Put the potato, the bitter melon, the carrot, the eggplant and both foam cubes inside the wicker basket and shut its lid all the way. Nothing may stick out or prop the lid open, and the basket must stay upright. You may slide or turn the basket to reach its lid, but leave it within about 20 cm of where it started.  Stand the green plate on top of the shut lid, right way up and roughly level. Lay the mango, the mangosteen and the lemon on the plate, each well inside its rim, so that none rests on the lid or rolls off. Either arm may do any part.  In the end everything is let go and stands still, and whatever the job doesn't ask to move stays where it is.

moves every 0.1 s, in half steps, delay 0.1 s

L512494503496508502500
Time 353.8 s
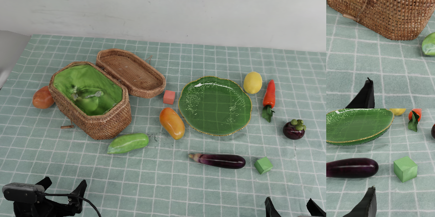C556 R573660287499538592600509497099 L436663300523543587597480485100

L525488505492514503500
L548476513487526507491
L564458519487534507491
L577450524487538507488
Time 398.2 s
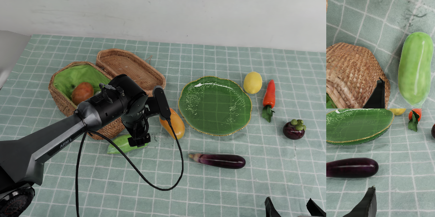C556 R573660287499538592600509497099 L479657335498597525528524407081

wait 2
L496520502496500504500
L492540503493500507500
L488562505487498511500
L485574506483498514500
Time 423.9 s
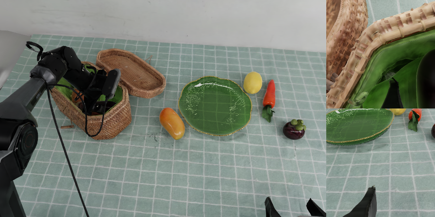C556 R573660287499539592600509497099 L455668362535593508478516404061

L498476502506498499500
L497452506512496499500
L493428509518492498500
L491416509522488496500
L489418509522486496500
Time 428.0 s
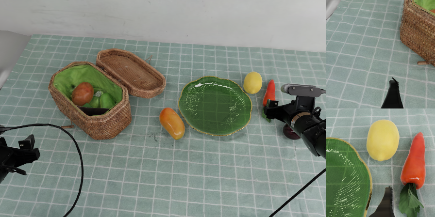C556 R587661360504558581600504493071 L410639317488556582599502513061

R513512509 L501516494495496494500
R511510505 L501516494495498494500
R510510501 L502516496
R510510501 L504516496
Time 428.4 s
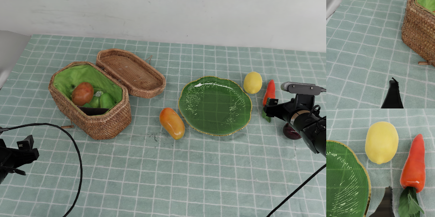C556 R588661361504558581600504492071 L410639317488556582599500515061

R510512499 L504516498
R510512499 L504516498
R508510499 L502514498
R504504500 L502508498
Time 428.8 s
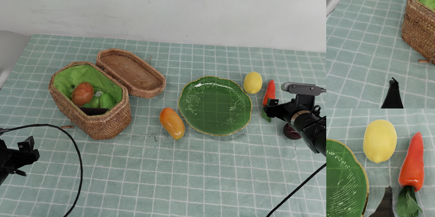C556 R588662361505559581600504491071 L410641316488557582599500515061

L500506500
L500504500
hold
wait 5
R501516514
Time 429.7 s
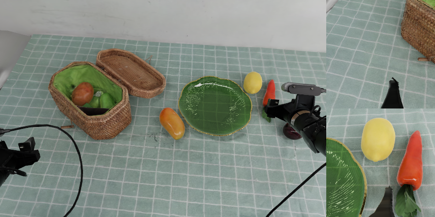C556 R589662361505559580600504491071 L410641316488557581599499515061

R503532526
R502548538500498498500
R501552546
R499550550
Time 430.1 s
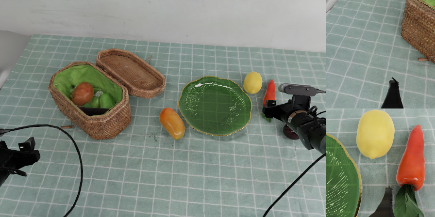C556 R590670365506562579600502491071 L410641316488557581599499515061

R497544547506496499500
R494530537506498499500
R493522531506498499500
R493518529
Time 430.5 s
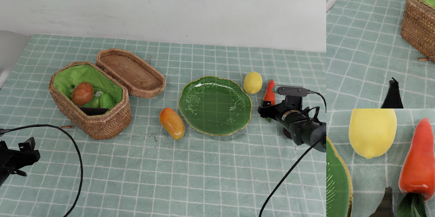C556 R591678371506562579600502491071 L410641316488557581599499515061

R493516527
R492514523
R492508519
R492506517
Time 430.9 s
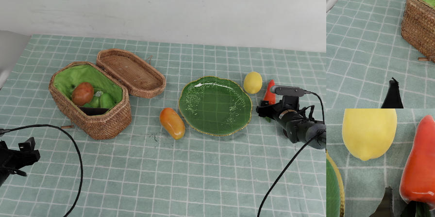C556 R591682374506561579600502491071 L410641316488557581599499515061

R492504517
R492504517504496500500
R490506517
R489502513
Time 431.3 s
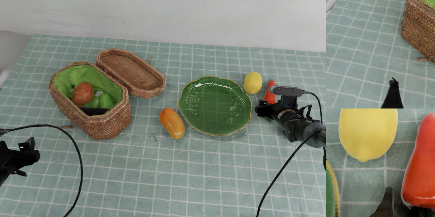C556 R591684376506561579600502491071 L410641316488557581599499515061

R489498509504496500460
R491496507504498500460
R491494507504498500460
R490494505504498500460
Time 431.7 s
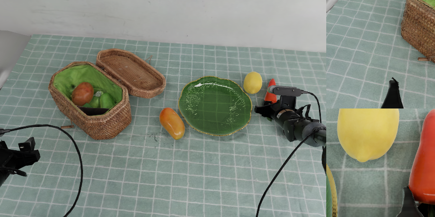C556 R591685376506562579600502491040 L410641316488557581599499515061

R490492505504498500461
R492494505504498500462
R496496502504498500462
hold
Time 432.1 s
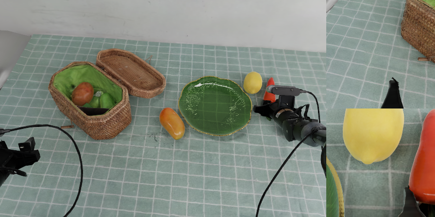C556 R590684377505560580600502492038 L410641316488557581599499515061

hold
hold
R500504496
R500504496
hold
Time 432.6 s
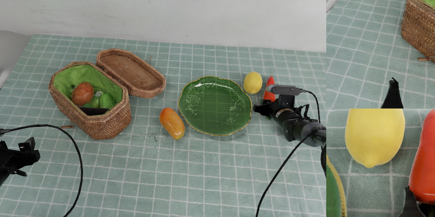C556 R590684377505559580600502493038 L410641316488557581599499515061

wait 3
R499476494
R499454488
R494426483
R490408481502502500490
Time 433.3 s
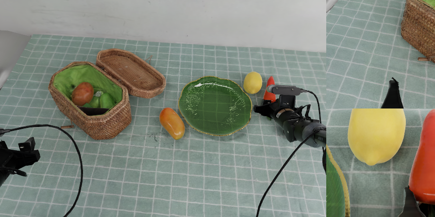C556 R590679376505559580600501493038 L410641316488557581599499515061

R474402479504498500490
R455402479504496498490
R442418480504494500490
R436432483502492500490
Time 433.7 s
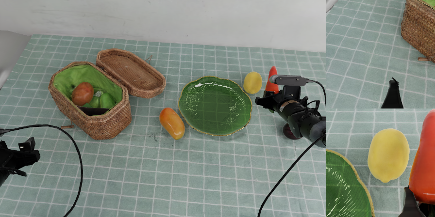C556 R583664373503557582600500496038 L410641316488557581599499515061

R432446485502490500490
R428454486500490500490
R426460488500490500490
R424462488500488500490
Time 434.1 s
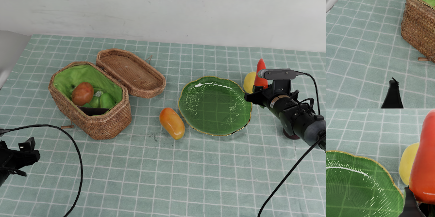C556 R571657372497556583600500504038 L410641316488557581599499515061

R423462492502488502490
R421460494504488502490
R419460497504488502490
R419462497504488502490
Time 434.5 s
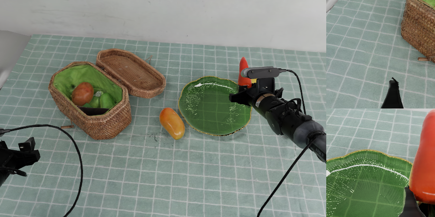C556 R557654370489556582599501513038 L410641316488557581599499515061

R419462497504488500490
R419464497502488502490
R419466497502488502490
R419468497502488502490
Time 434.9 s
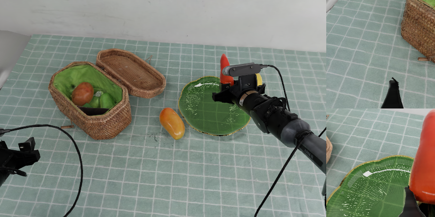C556 R542650370481555581598501522038 L410641316488557581599499515061

R419472499502488500490
R417478499502488500490
R419484499500488500490
R419488497500488500490
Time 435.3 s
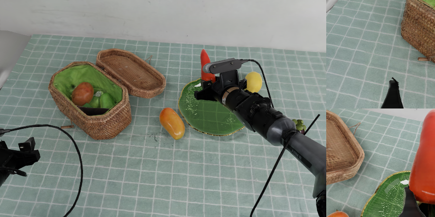C556 R528646369473553580595502531038 L410641316488557581599499515061

R419488499500488500490
R419488499500488500490
R419486499500488500490
R419486497500486500490
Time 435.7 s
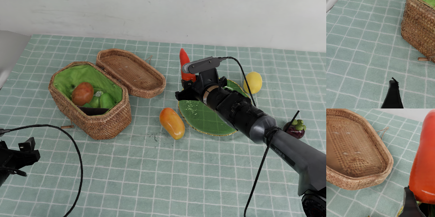C556 R515645369467552579592501538038 L410641316488557581599499515061

R417486497500486502490
R417488497500486502490
R417490495500488500490
R417490495500488500490
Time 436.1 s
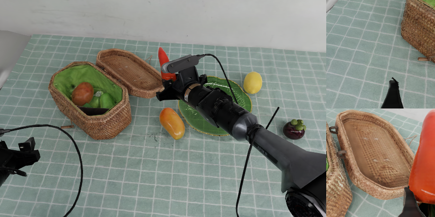C556 R499643368459551575588502547038 L410641316488557581599499515061

R417490495500488500490
R417488495502486500490
R417490495502486502490
R417490495502488502490
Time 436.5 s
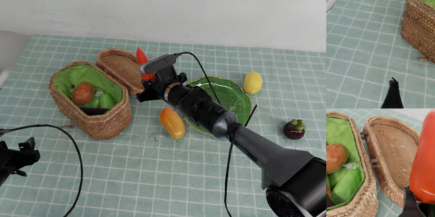C556 R484642367452550572584501555038 L410641316488557581599499515061

R415494495502488502490
R415494493502488500490
R415498493502486500490
R417498493500486500490
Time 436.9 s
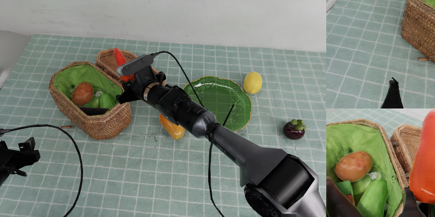C556 R470642366446548569579500561038 L410641316488557581599499515061

R419502495502486502490
R419506497502488502490
R423514496502488502490
R425520498502488500490
